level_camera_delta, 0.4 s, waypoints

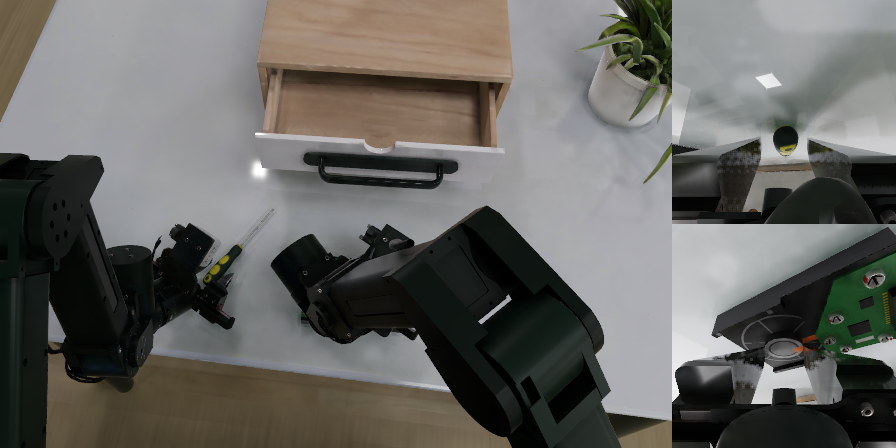R 63 781 282, 32 84 44, -80 -1 60, 38. L -167 802 318, 44 64 62, -81 0 58, 40. Camera 817, 1 90 44, 100 -1 0

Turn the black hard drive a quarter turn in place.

R500500500500498500513 L499500500500500500460
